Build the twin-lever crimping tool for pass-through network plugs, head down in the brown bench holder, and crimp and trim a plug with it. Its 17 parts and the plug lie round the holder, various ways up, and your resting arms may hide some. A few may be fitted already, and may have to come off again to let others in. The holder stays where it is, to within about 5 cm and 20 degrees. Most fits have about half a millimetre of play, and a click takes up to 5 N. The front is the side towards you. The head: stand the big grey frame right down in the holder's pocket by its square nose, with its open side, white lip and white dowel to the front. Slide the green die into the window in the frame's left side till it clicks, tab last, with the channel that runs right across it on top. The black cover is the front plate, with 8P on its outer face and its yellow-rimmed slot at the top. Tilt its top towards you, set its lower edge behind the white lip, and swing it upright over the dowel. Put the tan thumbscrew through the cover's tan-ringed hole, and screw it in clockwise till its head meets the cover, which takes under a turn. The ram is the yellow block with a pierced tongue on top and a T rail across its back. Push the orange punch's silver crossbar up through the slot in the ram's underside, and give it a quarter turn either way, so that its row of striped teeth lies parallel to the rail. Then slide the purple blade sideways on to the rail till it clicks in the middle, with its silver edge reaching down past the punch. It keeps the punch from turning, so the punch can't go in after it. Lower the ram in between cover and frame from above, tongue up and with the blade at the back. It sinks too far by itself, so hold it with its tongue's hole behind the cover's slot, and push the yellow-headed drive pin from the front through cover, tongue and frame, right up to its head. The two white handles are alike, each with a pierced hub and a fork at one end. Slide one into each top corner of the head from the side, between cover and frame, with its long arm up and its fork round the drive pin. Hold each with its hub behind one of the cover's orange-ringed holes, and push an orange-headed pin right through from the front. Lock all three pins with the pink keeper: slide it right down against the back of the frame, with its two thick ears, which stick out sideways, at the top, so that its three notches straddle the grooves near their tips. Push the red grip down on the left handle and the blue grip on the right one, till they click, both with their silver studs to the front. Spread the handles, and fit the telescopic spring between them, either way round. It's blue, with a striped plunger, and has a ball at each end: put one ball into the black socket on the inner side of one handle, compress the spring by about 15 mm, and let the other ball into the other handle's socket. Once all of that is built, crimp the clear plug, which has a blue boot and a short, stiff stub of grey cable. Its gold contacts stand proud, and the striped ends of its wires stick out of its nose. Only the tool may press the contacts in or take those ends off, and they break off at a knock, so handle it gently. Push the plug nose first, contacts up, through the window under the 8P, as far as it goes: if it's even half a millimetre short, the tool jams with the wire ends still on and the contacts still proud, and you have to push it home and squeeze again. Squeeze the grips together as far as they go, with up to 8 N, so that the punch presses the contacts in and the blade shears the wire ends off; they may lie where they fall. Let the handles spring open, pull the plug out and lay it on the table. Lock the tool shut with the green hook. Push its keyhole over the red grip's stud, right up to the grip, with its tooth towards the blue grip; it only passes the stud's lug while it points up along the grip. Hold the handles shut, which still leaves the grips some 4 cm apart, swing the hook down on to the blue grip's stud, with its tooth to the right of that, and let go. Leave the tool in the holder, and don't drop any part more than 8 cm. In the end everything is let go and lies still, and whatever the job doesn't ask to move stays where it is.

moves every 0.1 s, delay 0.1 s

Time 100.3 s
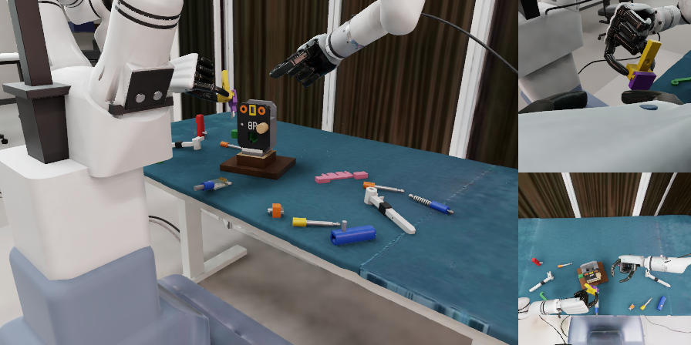C520 R511528471403524491494513599034e536457397 L483542483588546511530463412039e402491515

L510486492513511491490
L510485493514511491490
L511486492514510491490
L511486492514510491490
R493504506500500500519 L506491495508507495490
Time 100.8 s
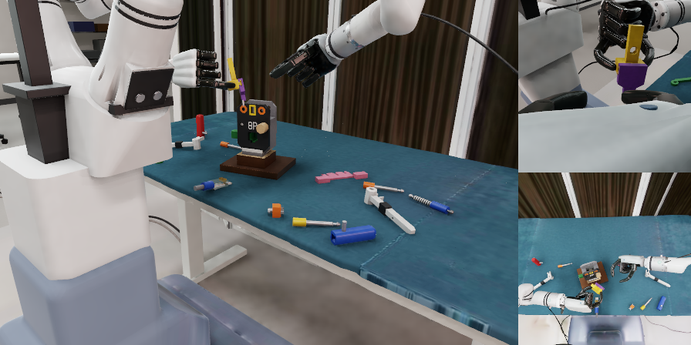C520 R511528471403524491494513599034e536457398 L488535478596529504509483402039e409487514

R488508510500500500519 L502496498503503499490
R485508510500499501511
R488507508500499501505
R491505507
R492504505
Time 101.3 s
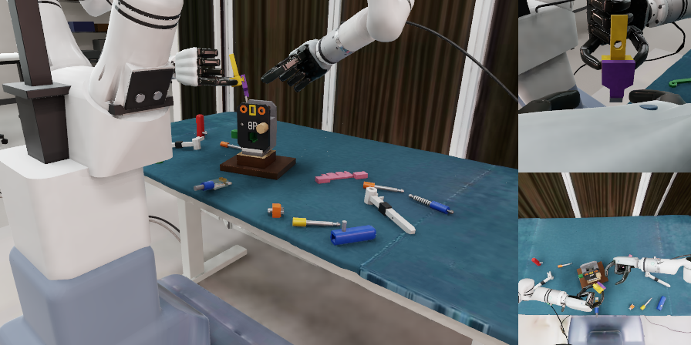C520 R507531475403524491494513599049e535459400 L489533478596526501505487401039e411486514

R493504505
R493504504
R493504504
R493503504
R495502503
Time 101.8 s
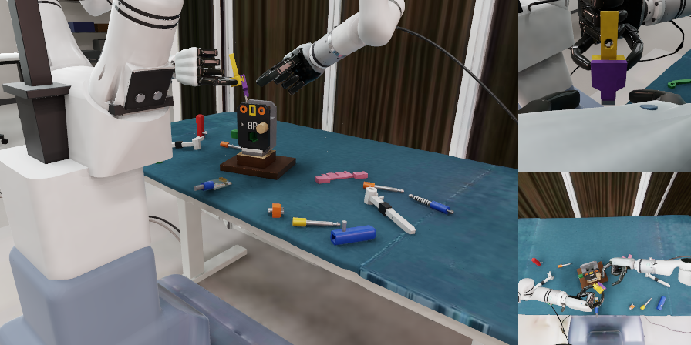C520 R504533477403524491494513599049e535460401 L489533478596526501504488401039e411485514

R498501502
hold
hold
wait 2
R493502500
R488503499500500501500
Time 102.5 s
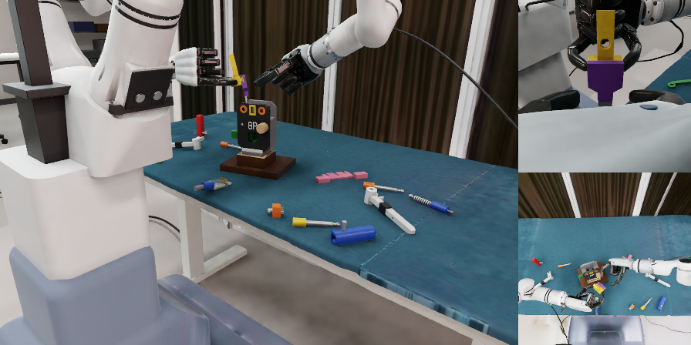C520 R503534477403524491494512599049e535460402 L489533478596526501504488401039e411485514

R488502498
R495501500
R496501500500500501500
R495501499
R493502498499500502500
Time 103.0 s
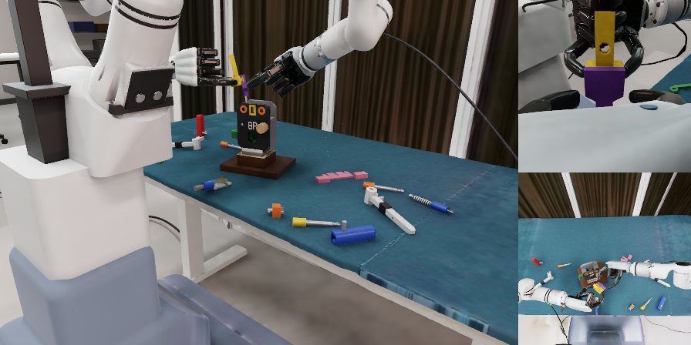C520 R498535477403522490493512599049e535460402 L489533478596526501504488401039e411485514

R493502499
R493502499
R495501499
R499501500500500501460
R501500500500500500460
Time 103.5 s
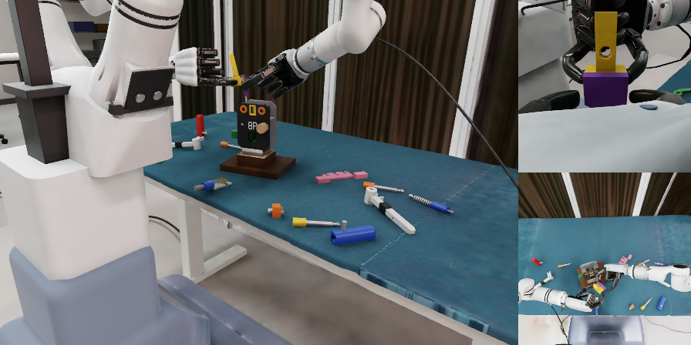C520 R495535477403521490493513599044e535460402 L489533478596526501504488401039e411485514

R500501499500500500466
R501501499500500500466
R501501500500500500466
hold
hold
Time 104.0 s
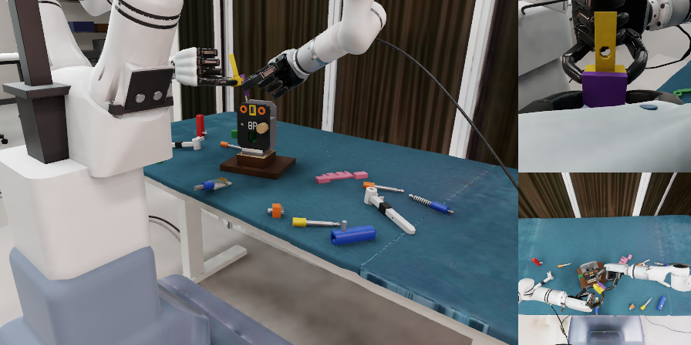C520 R495535477403521490492513599039e535461402 L489533478596527501504488401039e411485514

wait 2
R501500497
R501499494
R501499492
R502499492 L501500502
R502500495 L501501502
R502501497 L501501503
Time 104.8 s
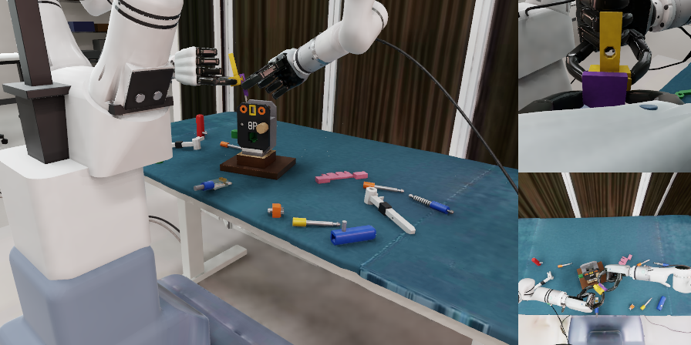C520 R495535475403520490492513599039e536460401 L489533477597526500503487401039e412485514

R501501497 L500502504
R501501497 L500502504
R501501498 L501502504
R502501498 L501502504
R502501498 L501502504
R501501498 L501502504
R501501498 L501502504
R502501498 L501502504
R502501498 L501502504
R501501498 L501502504
R501501498 L501502504
R502502498 L501502504
R503502497 L501502504
R503501497 L501502504
R503500497 L500502504
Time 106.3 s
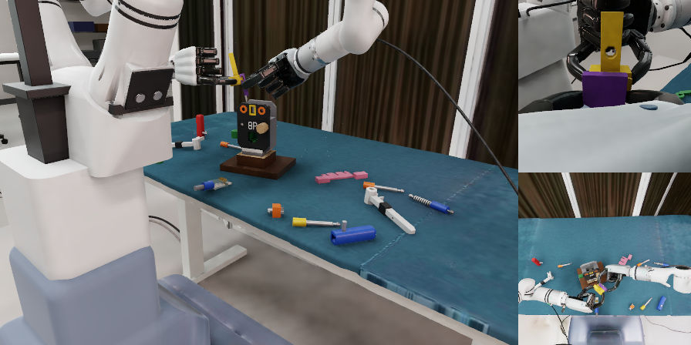C520 R495535475402520490492512599039e536460400 L489533476597526500503487401039e412485514

R503502496 L500502504
R502504496 L500502504
R502503496 L500503505
R502502497 L500503505
R502502497 L500502505
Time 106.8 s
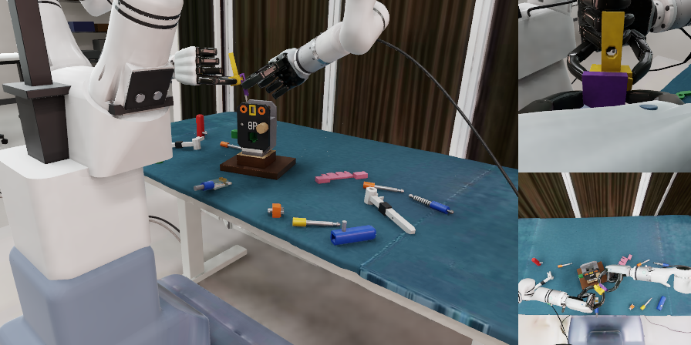C520 R495535474402520490492512599039e536460400 L489532476597526499503487401039e412485514

R503502497 L501502505
R503502497 L501502505
R502502497 L500502505
R502502497 L500502505
R502502497 L501502505
R503502497 L501502505
R503502497 L500502505
R502502497 L500502505
R502502497 L501502505
R502502497 L501503505
R503502497 L501503505
R502502497 L500502505
R502502500 L500502505
R501503503 L500502505
R501503503 L500502504
R500502504 L500502503
R500502506
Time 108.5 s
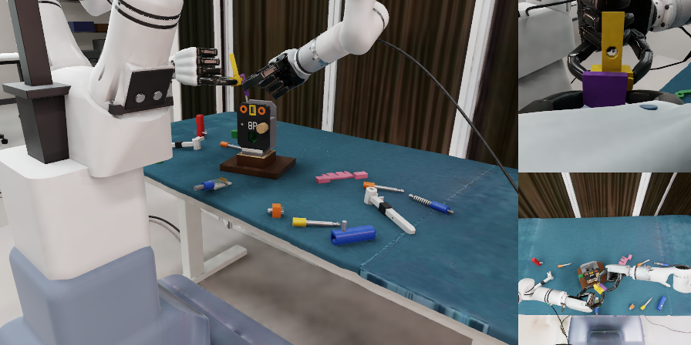C520 R495535475402520490492512599039e536460401 L489533477596526501504488401039e411485514

R500501504
R500501502
L500499498
L500499498
L500499498
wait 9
R500499501500501500514
R500499501500501500514
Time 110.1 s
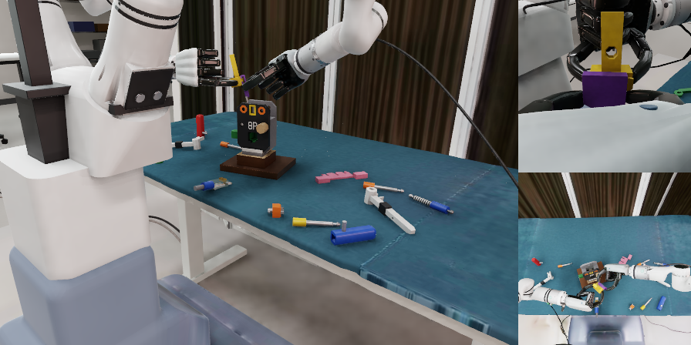C520 R495536476403521490492513599039e535461402 L489534478596527502505488401039e411485514

R500499501500500501511
R500499500500500501505
hold
hold
R501500498
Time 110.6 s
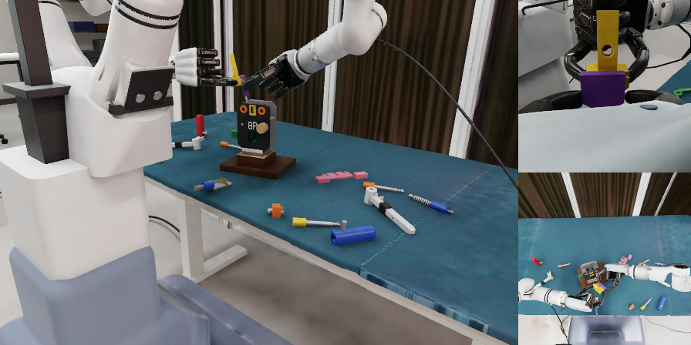C520 R495536476403520490493513599041e535461402 L489533478596527501504488401039e411485514

R502501496
R501501496500500500460
R500500497500500500460
R500500498500500500466
R500500498500499500466
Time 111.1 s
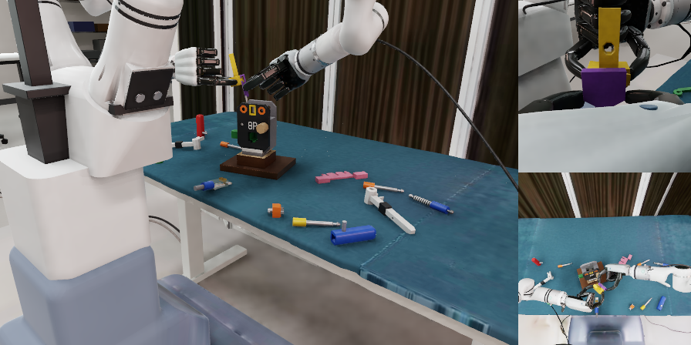C520 R496536476403520491493513599039e536461401 L489533477596526501504487401039e411485514

R500500499500499500466
R499501499
R499501498 L500501501
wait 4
R500500496
R500500494
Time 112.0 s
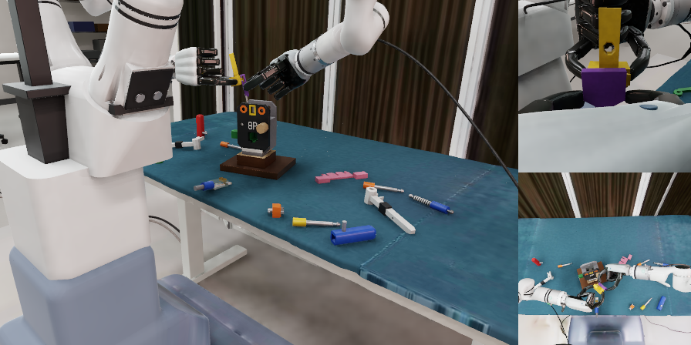C520 R496536475403520490493513599039e536461401 L489533477596526501504487401039e411485514

R500499492
R500498493
R500498496
hold
hold
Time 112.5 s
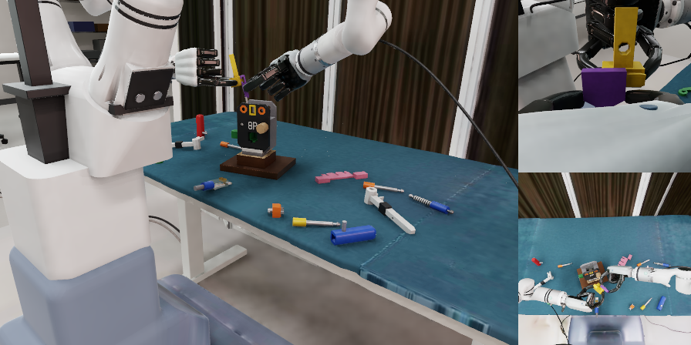C520 R496536472403521490493513599039e536460399 L489533477596527501504488401039e411485514

hold
R500498495
R501498490
R501499493
R501499494
R500499493
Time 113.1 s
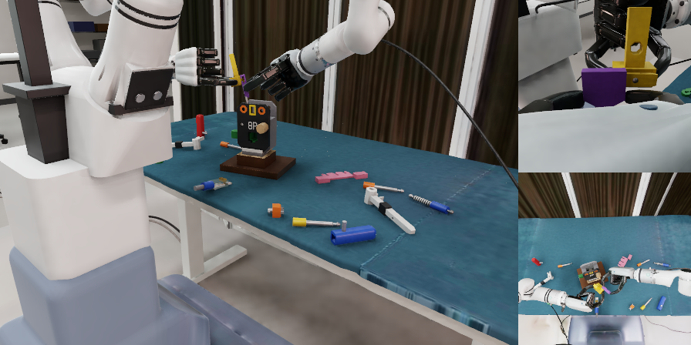C520 R496535470403520490492513599039e537459397 L489533478596527501504488401039e411485514

R501499492
R501499492
R501499493
R501499493
R502499496
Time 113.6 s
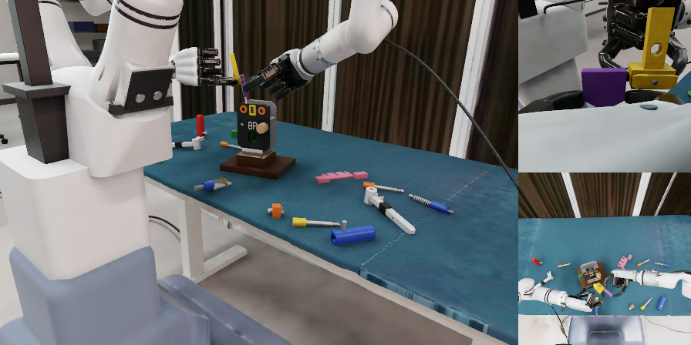C520 R496535466403520489492513599039e537458395 L489533478596526501505488401039e411485514

R502499498
R502500500
R502500501
R502500501
R502500501
R502500501
R502500501
hold
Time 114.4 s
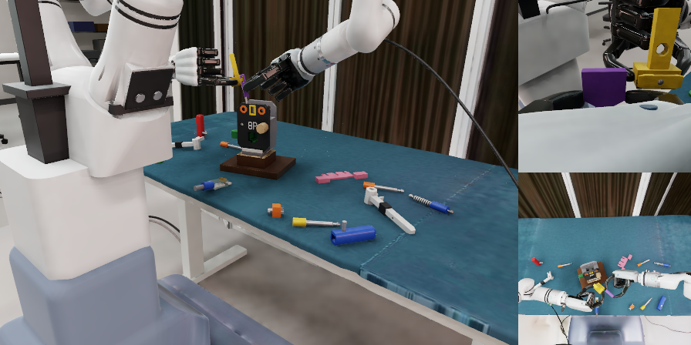C520 R496534464403520490492513599039e537457394 L489533478596526501504488401039e411486514

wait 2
R497507493503497494490 L500503500493498503490
R495513485507493487490 L500506500487497507490
R493515482507491486490 L500507500484496508490
R494515482507491486490 L500505501484496508490
R495517485508491486490 L499504502484497509490
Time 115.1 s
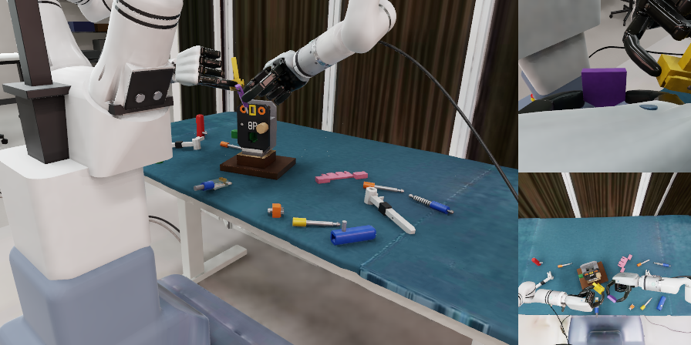C520 R495540459410539483484506598039e538457391 L489535478593536499510471405039e410489514

R497518487508492486490 L498502503485497508490
R500520491508492486490 L497500504486496508490
R502521493507491487490 L495499505485496508490
R504523496508491487490 L494499506484496509490
R505524498508490486490 L493499506484496509490
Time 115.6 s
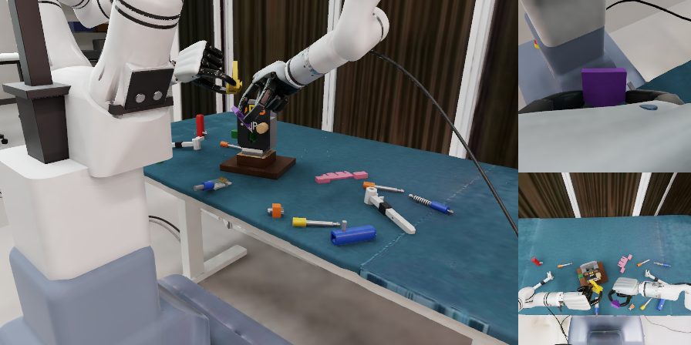C520 R496550454427565477468497595039e539460387 L487536479586550492522449417039e407493514

R505525499508491486490 L493499507485496508490
R505525499509491486490 L493499507485496508490
R505525498508491487490 L493499506485496509490
R506525499508491487490 L493499506485497509490
R507525501508490486490 L493500507485497509490
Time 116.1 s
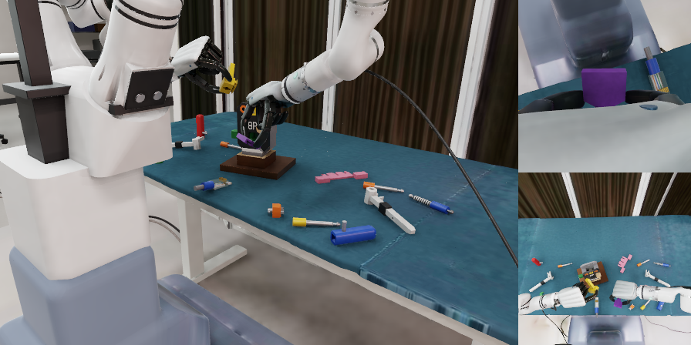C520 R500563453451585479451493587039e541467387 L484535482578559481536432436039e403493514

R507526501508491486490 L493500507485496509490
R509527505508491487490 L495501506485496509490
R510528507508491487490 L496503505485496509490
R512528511509490487490 L500507501485496509490
R512529513508490488490 L503511498485496509490
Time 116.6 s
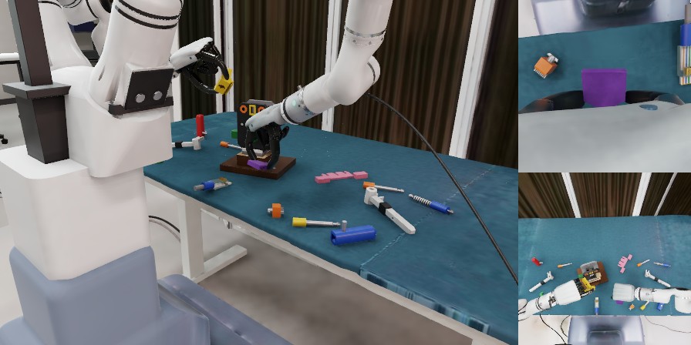C520 R506577456479597487435496576039e541477387 L482536485570564468550424459039e399492515

R507519509505494492490 L503509497491498506490
R504517508505494493490 L507513494492498506490
R508519511506493492490 L510516491490498506490
R508520510506494492490 L511516489490498506490
R502511505503496496490 L507509494494499503490
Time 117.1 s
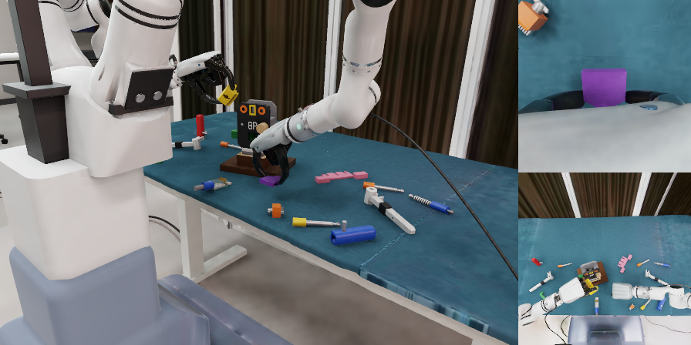C520 R512588461497600496426500567039e539487391 L485542482564565459561425475039e400496514

R498503501 L507507495495499502490
L508509495495499502490
R498500500 L508509494495499503490
R498500500 L506507495496499502490
R498500500 L505506496497499502490
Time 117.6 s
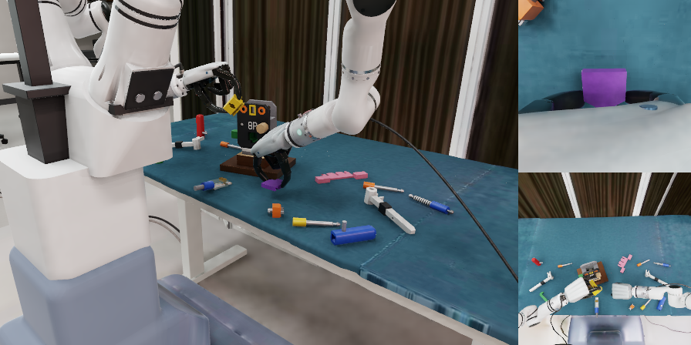C520 R513590462499600498425501566039e539490391 L488547480562564455565426483039e402500512

L505506496497500502490
L505505497497500502490
L506505497497499501490
L505504497
L503502498
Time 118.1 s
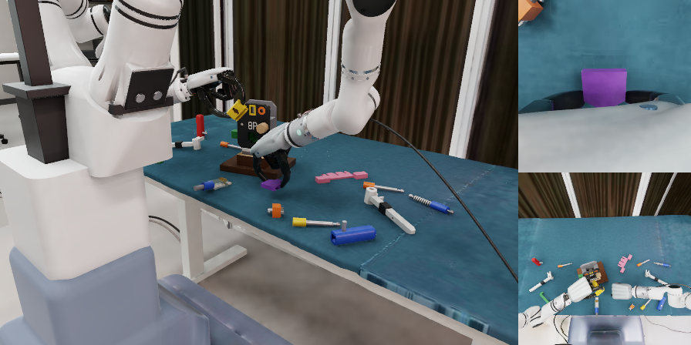C520 R513590462499600498425501566039e539490392 L490549478560564452567427487039e403502511

hold
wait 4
R500505500
R499509500
R500509500
R501505499
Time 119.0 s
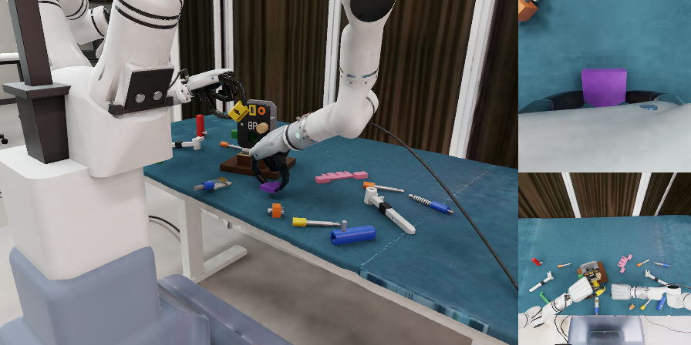C520 R512591462499600498424500565039e538492392 L490550478560563452567427488039e403503511

R502505499
R502507499
R501509499
R501508499
R501505499
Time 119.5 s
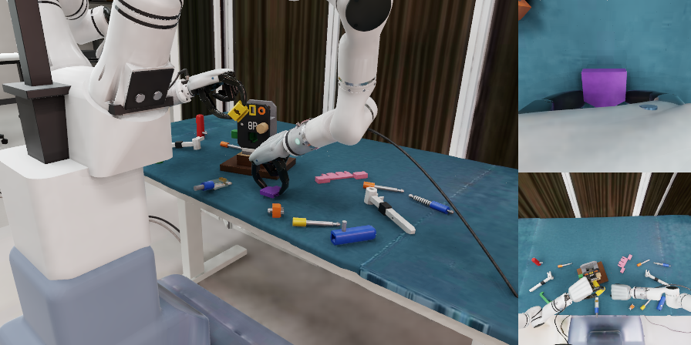C520 R512594462499600498424500565039e537494393 L490550478560563452567427488039e403503511

R501502499
hold
hold
R502501499
R502501499
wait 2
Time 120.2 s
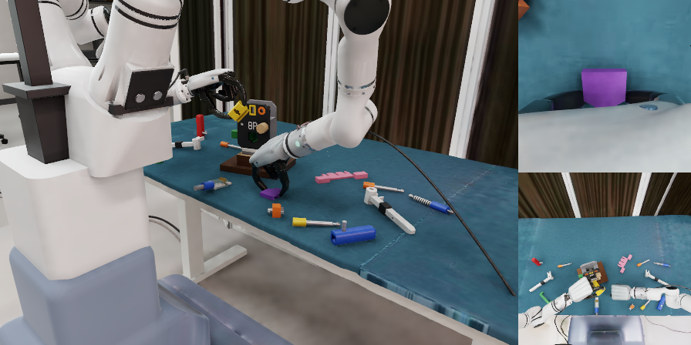C520 R512595462499600498425501566039e537495393 L490550478560563452567427488039e404503510

hold
L509503492
L516505486
L516504483
L509502490
L508502492
L509502492
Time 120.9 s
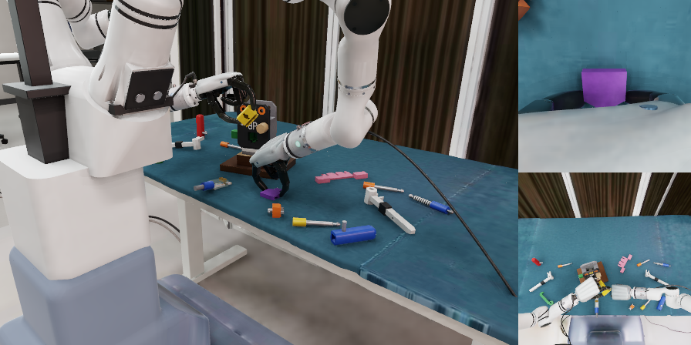C520 R512595462499600498425501566039e537495393 L496551473560563452567427488039e407505509

L508502492
L507502494
L506502495
L505501495
L505501495
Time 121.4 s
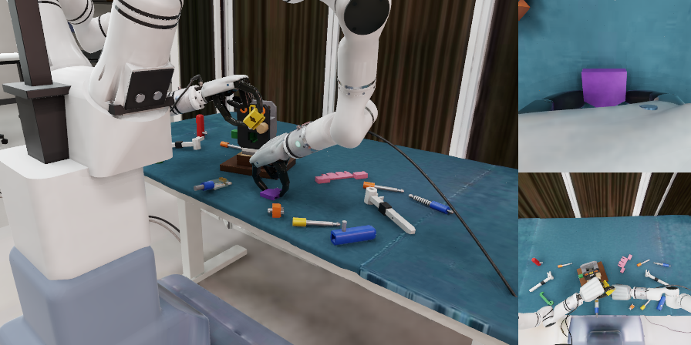C520 R512595462499600498425501566039e537495393 L500552470560563452567427488039e409507507

L506501495
L504501496
L501501498
hold
hold
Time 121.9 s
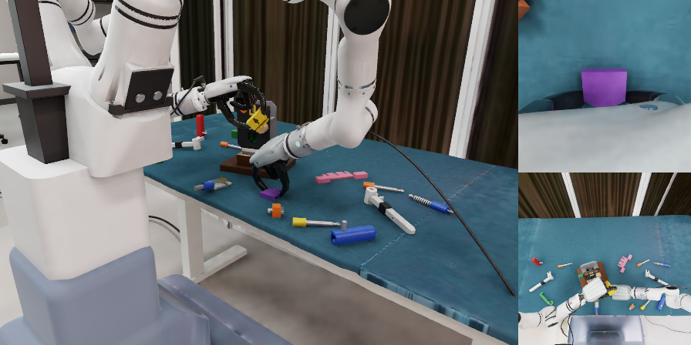C520 R512595462499600498425501566039e537495393 L501553468560563452567427488039e411508506

hold
R500500500501501500520
R500500500501501500520
R499499500500500500517
R499499501500500500506
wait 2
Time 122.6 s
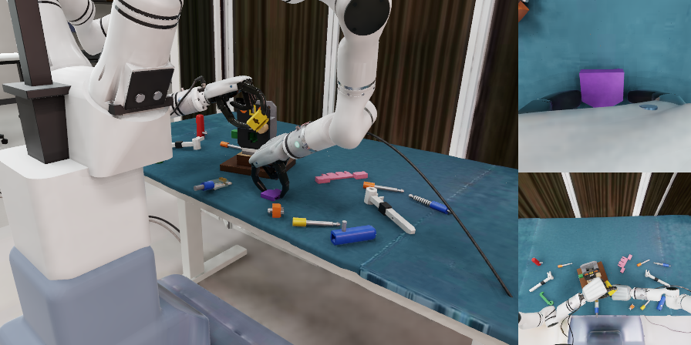C520 R512595462499600498425500566046e537495392 L502553468560563452567427488039e411508506

hold
R501488500
R501477500
R502472501
R502472501
R502483501
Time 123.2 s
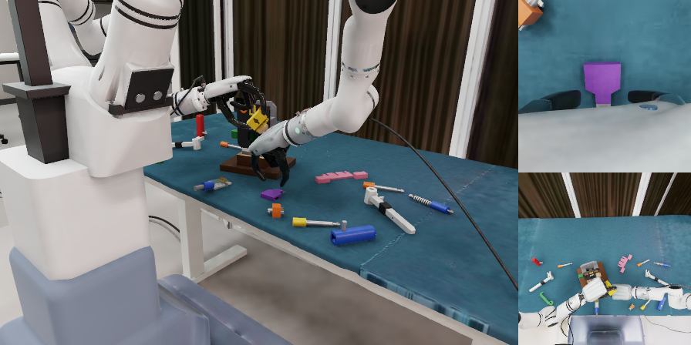C520 R512587462498600498425500566046e539488391 L502553468560563452567427488039e411508506

R502494501
hold
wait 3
R502501495498505505500
R504502489496510509500
R506503485495513511500
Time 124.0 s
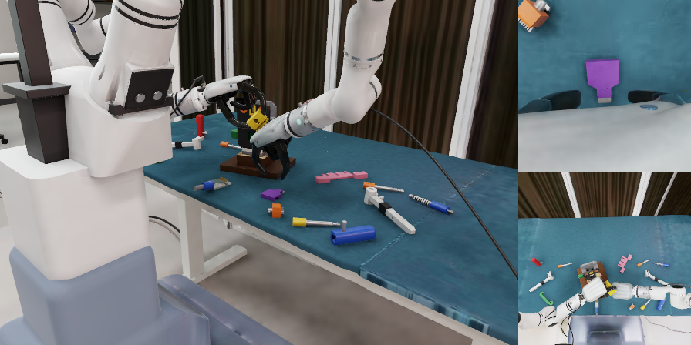C520 R512584461494600497428498569046e540485389 L502553468560563452567427488039e411508506

R506502485495513511500
R505502485495512511496
R505502485495513511500
R506502485495513511500
R506502485495513511500
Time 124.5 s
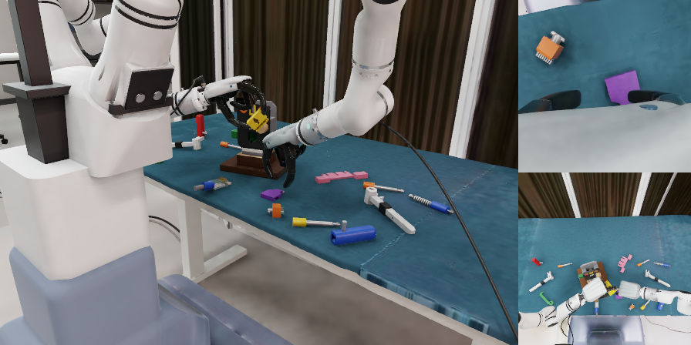C520 R514585454473596491447493584046e541487382 L501553468560563452567427488039e411508506

R506502485495512511500
R506502485495513511500
R506502485495513511500
R505502485495513511500
R506502485495512511500
